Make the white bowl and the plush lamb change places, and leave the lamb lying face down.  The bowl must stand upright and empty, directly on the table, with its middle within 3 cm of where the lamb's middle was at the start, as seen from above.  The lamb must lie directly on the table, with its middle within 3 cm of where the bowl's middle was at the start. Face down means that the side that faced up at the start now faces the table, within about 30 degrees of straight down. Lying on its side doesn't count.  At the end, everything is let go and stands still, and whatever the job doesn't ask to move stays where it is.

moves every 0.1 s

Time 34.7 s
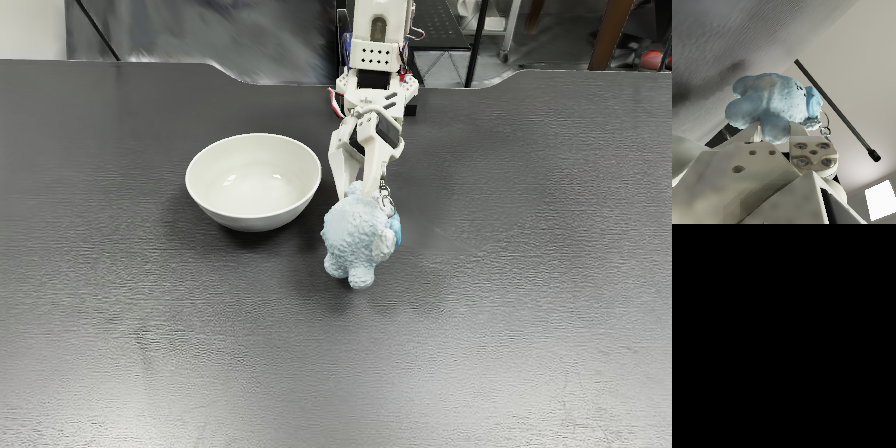C543 R509587348486522404422557525015

R497499501508490551490
R511496507507489529490
R525494514506489506490
R520495510504492501490
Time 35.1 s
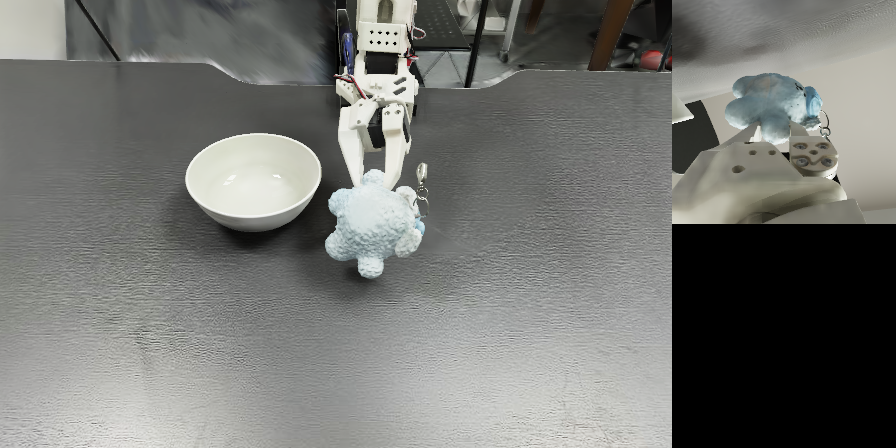C543 R514586352492528404404524515015

R519495510503491502490
R527495514506487503490
R522495511504490502490
R521494511502490502490
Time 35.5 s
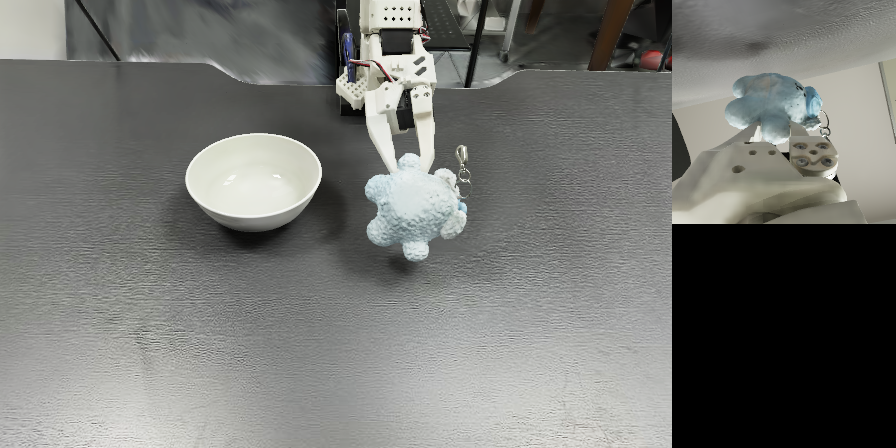C543 R522585355504534406403522504015

R527496516506486504490
R518496511503490503490
R516496513502491503490
R522499522506486504490
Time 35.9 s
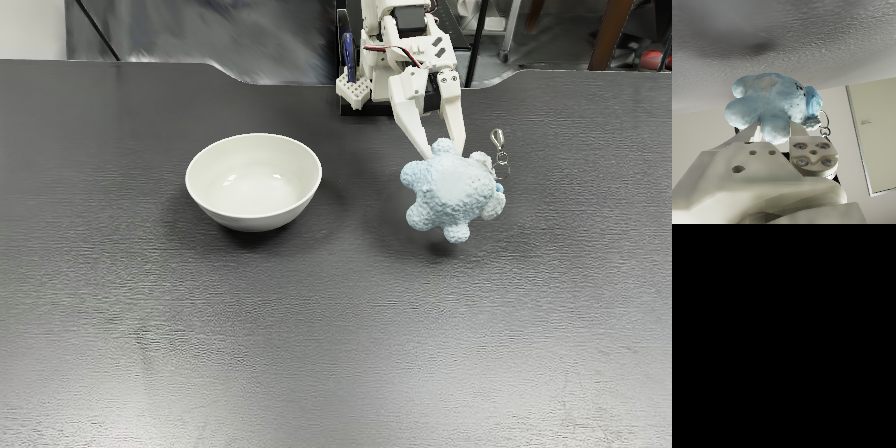C543 R532584362520544412402518487015

R524498525505484505490
R522498525504483505490
R520502524504484505490
R518503521503485504490
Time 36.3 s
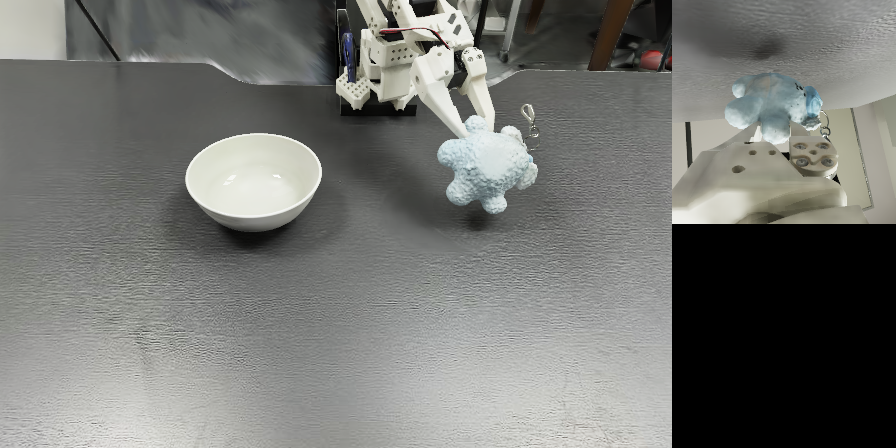C543 R542585373536552423407514466015

R510502512501491503490
R505506506500495502490
R505513507501495502490
R503511505501497502490
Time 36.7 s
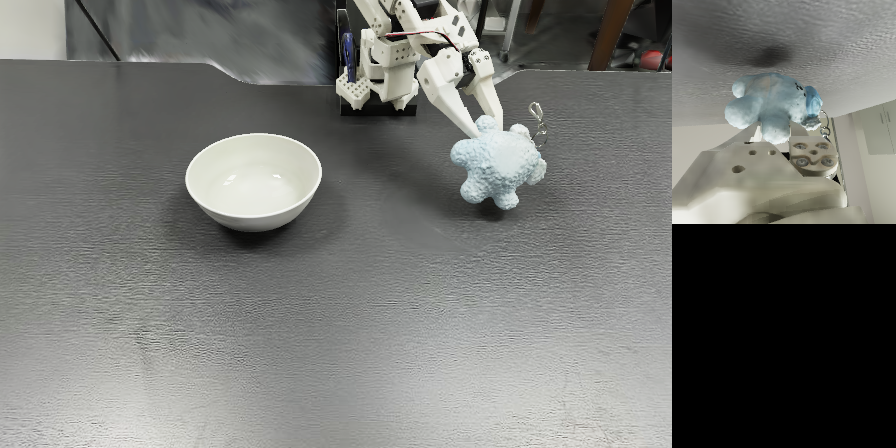C543 R545587376542554427410513458015

R500511502
R500512501
R499512502
R499510501
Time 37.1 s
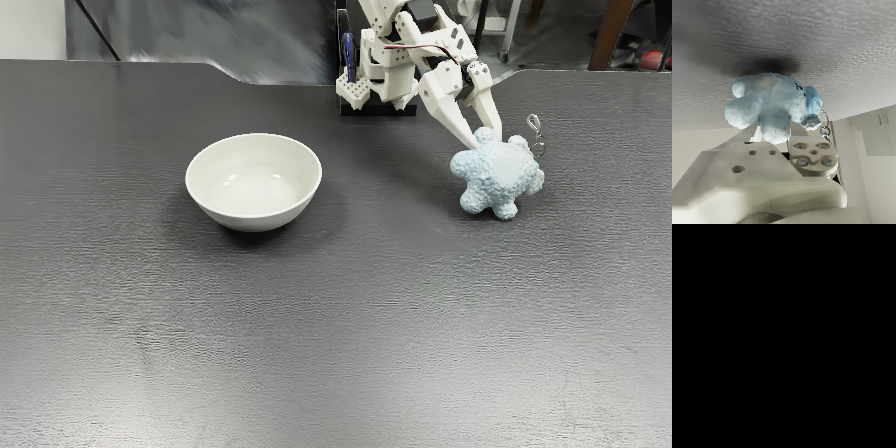C543 R545590375542553426410513458015

R499510502
R498511503
R498508503502500502514
R498507503503500503509
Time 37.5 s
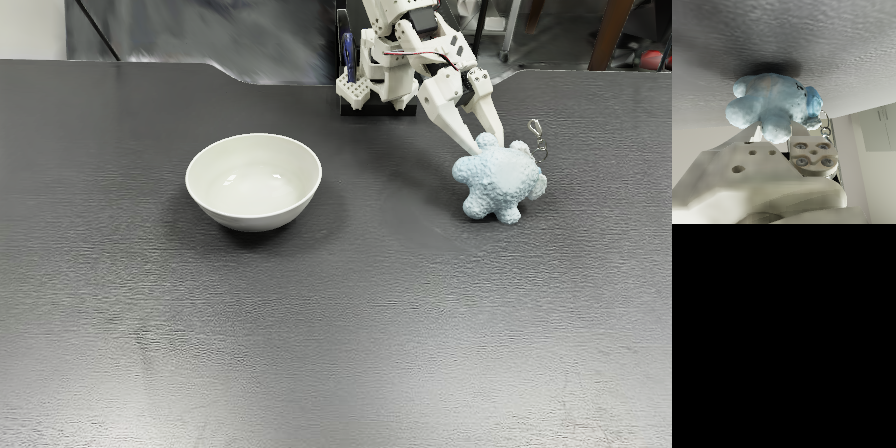C543 R545592375542552426410513458020

R498505503502500502507
R498503502
R499503502
R499503502
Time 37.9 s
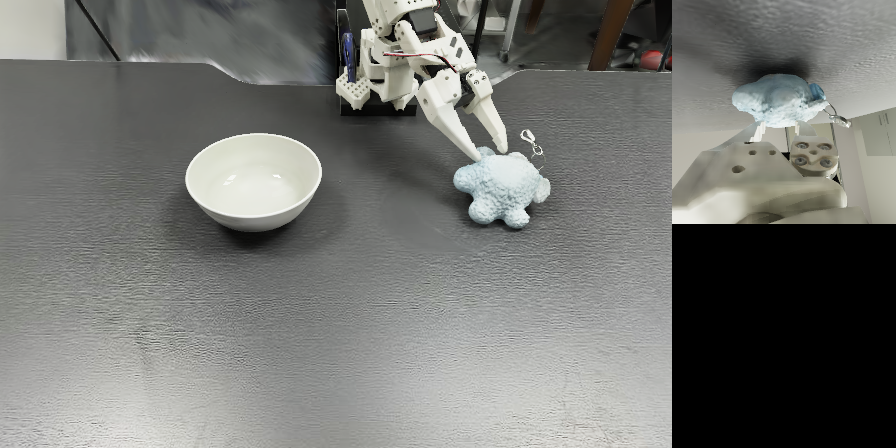C543 R545593375542553426410513458024

R496503501501501502516
R493503499501503501516
R492503498501504501510
R494502499
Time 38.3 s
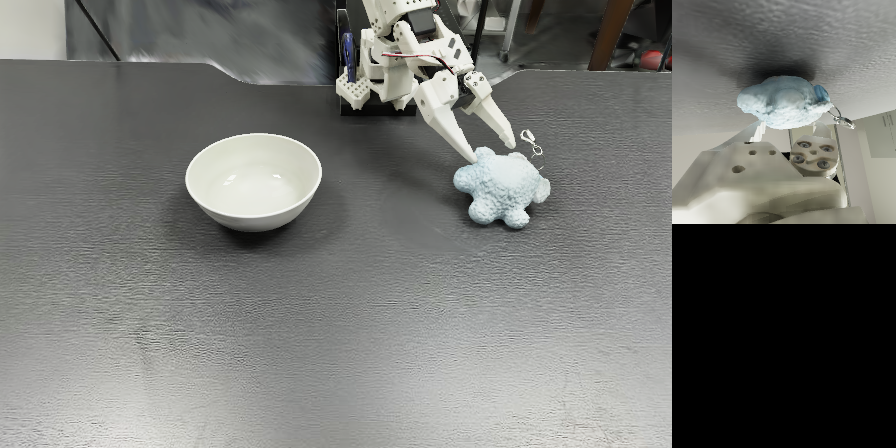C543 R544593375540554426409512460039

R497502501
R498502501
R497502500
R497502500
R498502501
R498502501
R498502501
R498502501
R498502501
R498502501
R498502501
R497502501
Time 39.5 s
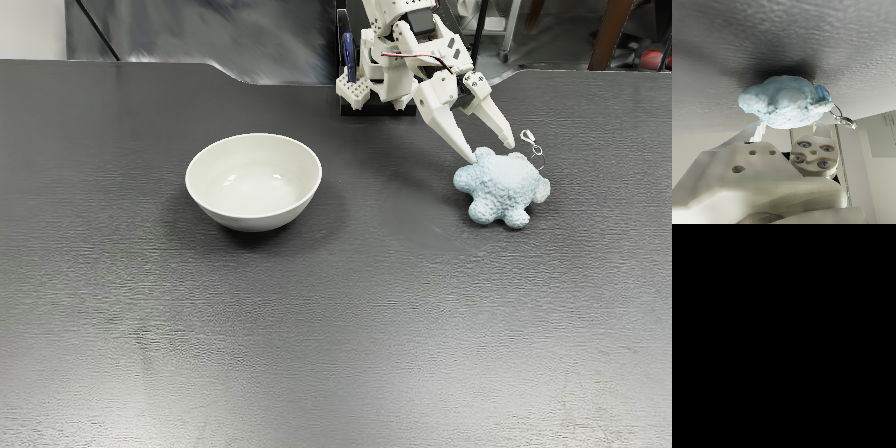C543 R544593375540554426409512460039

R498502501
R498502500
R498502500
R498501500
R498501501
R498501500
R498502500
R498502500
R498501501
R498501501
R498502500
